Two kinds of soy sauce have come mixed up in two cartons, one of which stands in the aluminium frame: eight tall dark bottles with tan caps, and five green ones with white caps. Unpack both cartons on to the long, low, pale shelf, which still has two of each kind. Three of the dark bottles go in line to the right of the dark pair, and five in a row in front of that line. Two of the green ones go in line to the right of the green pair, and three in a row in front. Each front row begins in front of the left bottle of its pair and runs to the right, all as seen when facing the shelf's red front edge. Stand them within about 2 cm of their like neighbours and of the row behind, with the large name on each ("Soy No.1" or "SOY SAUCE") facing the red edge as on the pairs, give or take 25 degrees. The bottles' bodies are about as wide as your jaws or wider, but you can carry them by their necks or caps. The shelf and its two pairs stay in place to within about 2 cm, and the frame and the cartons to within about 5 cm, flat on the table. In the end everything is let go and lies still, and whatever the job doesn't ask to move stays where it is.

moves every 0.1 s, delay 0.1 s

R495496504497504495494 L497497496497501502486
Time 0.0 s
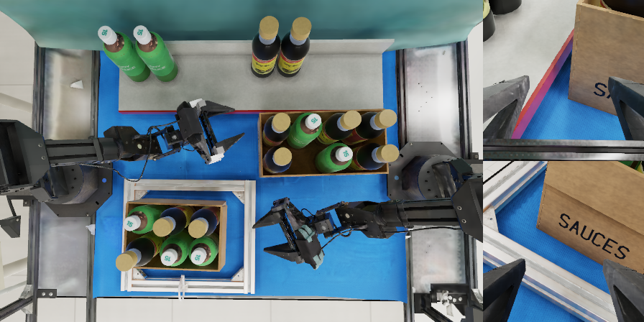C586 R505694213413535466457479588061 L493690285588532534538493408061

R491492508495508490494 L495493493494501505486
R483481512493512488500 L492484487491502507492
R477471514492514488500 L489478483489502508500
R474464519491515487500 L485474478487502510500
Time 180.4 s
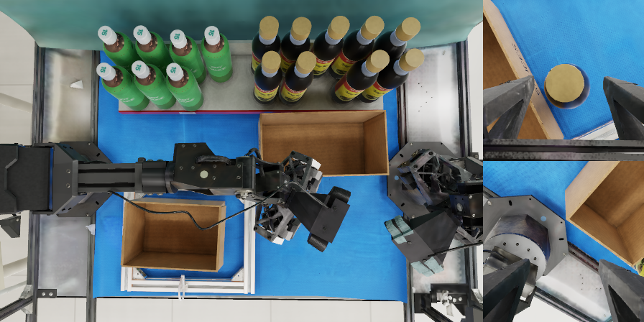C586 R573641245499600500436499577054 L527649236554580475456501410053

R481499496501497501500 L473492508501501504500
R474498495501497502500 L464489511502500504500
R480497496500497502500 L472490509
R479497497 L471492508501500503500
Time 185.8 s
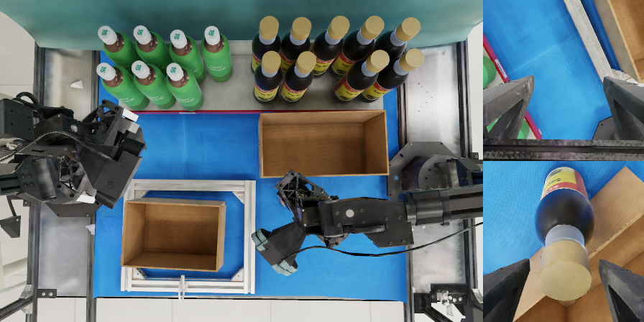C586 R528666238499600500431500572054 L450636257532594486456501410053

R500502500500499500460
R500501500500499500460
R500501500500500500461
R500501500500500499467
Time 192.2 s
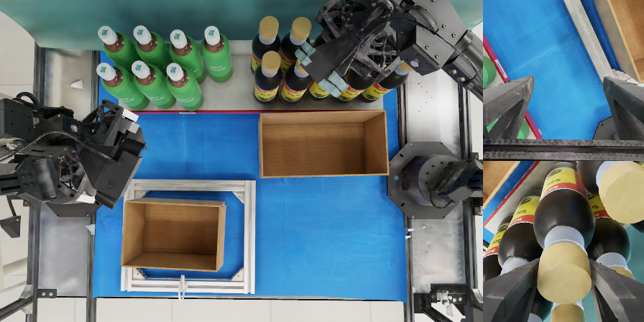C586 R544648308500600500431500572034 L450636257532594486456501410053

R503506498
R503505497
R503503497
R504500497
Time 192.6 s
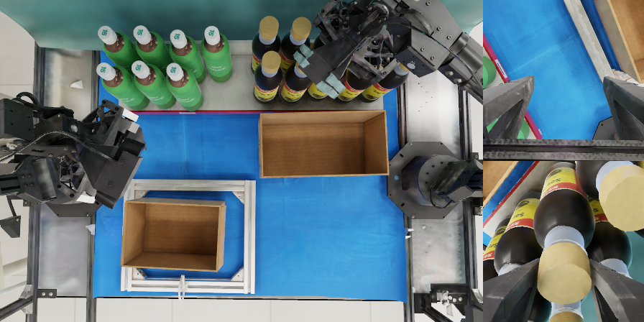C586 R543650308500600500431500572034 L450636257532594486456501410053

R504499496
R504498497
R504498497
R504498497
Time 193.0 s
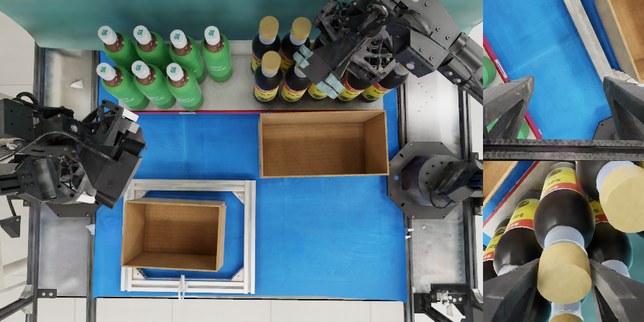C586 R544650308500600500431500572034 L450636257532594486456501410053

R503498497
R502498498
hold
hold
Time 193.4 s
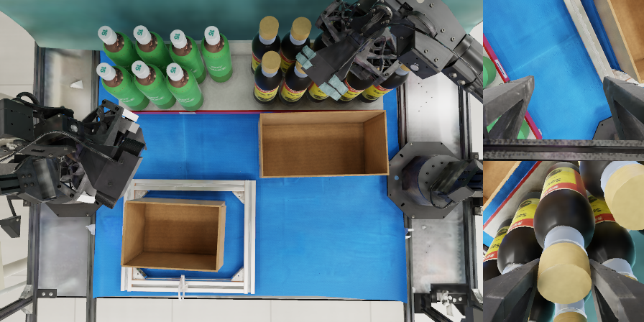C586 R544649308499600500431499573034 L450636257532594486456501410053

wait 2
R499506500
R499511500
R499512500
R499511500
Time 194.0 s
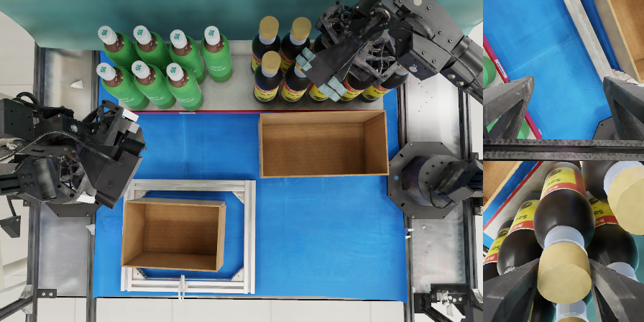C586 R545652307499600500431500573034 L450636257532594486456501410053

R499508499
R499506500
R499503500500501500521
R499503500500501499521
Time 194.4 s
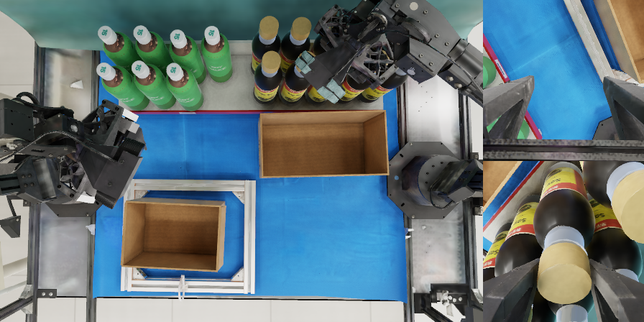C586 R545654307499600500431499573035 L450636257532594486456501410053

R499504500500500499518
R498505500
R498505500
R498505499
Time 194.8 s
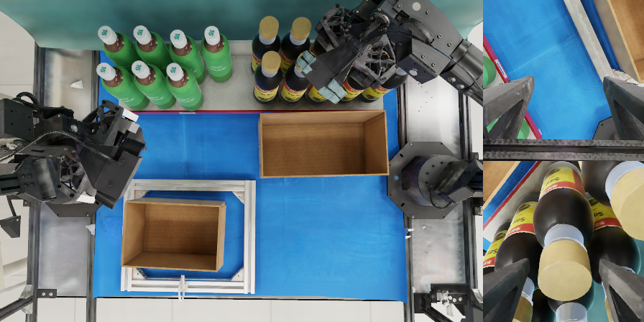C586 R545653308498600501431498573054 L450636257532594486456501410053

R499505500
R499492499
R499478499
R499464500
R499458500
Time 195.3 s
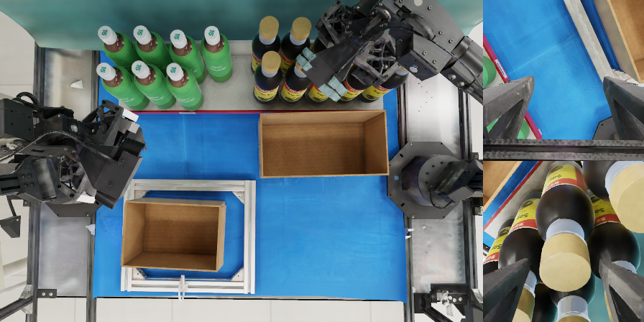C586 R545649307500600500432500573054 L450636257532594486456501410053

R498465499
R499472500
R500484489
R500492478
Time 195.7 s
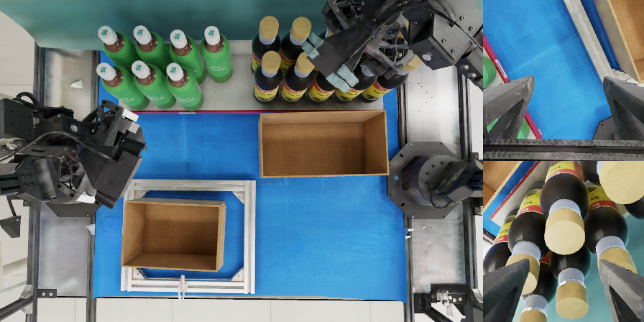C586 R545639307500600500432500573054 L450636257532594486456501410053

R501495466500500500500
R503496459
R504497465
R505498465
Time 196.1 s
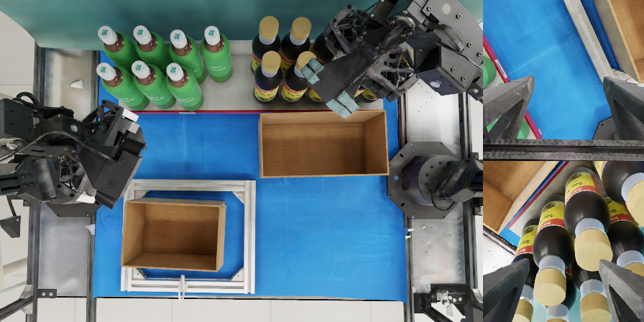C586 R545637295501600499432501573054 L450636257532594486456501410053

R505499463
R505499459
R505499458
R505500458
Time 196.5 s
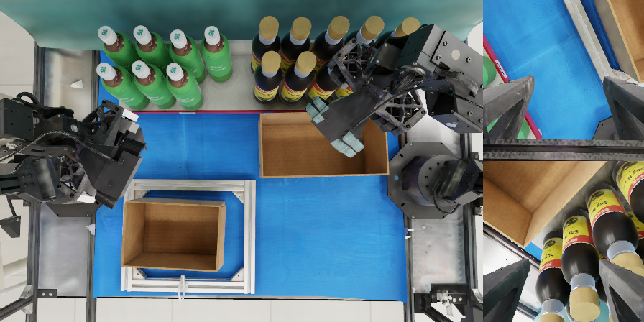C586 R547637283501600500432501574054 L450636257532594486456501410053

R505500459
R505500462
R505501468499499501500
R504501474
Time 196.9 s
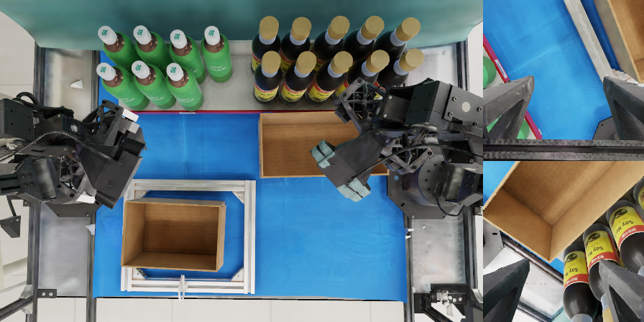C586 R548637268500600500432500573054 L450636257532594486456501410053

R503501479
R502501485
R502502487
R502502489
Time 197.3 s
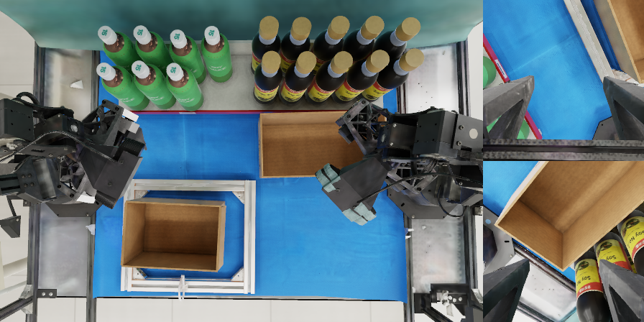C586 R549637263500600500432500573054 L450636257532594486456501410053

R501501489
R501501490
R501501491
R501501491
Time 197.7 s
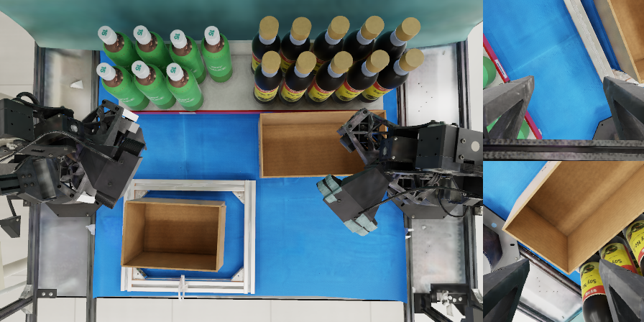C586 R550637259500600500432500573054 L450636257532594486456501410053

R501501492
R501501495
R501501498
hold
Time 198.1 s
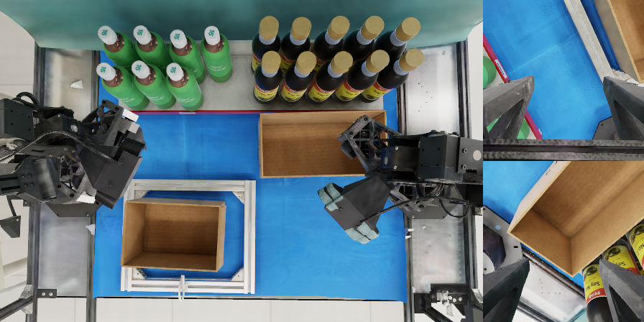C586 R550637257500600500432500573054 L450636257532594486456501410053

hold
hold
hold
hold
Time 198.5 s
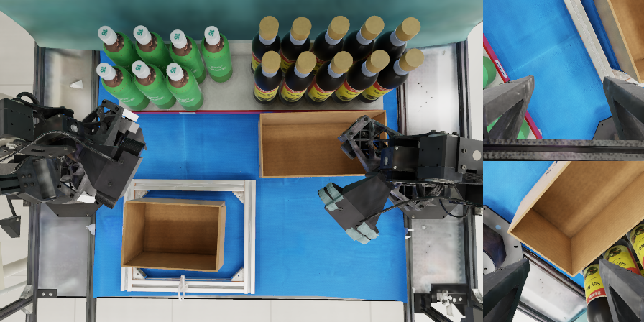C586 R550637257500600500432500573054 L450636257532594486456501410053

hold
hold
hold
hold
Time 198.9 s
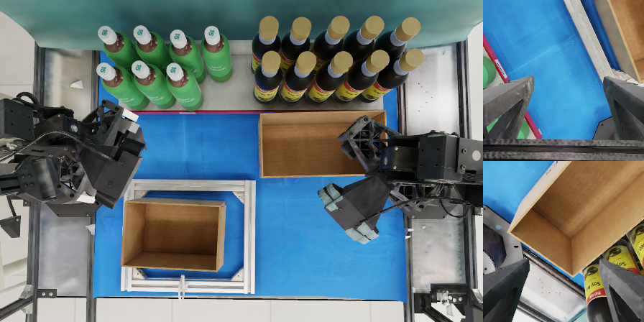C586 R550637257500600500432500573054 L450636257532594486456501410053

hold
hold
hold
hold
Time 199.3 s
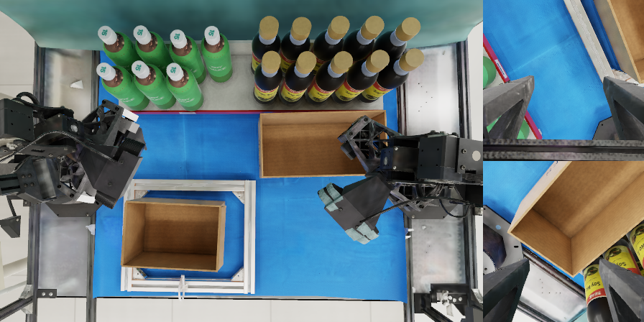C586 R550637257500600500432500573054 L450636257532594486456501410053

done
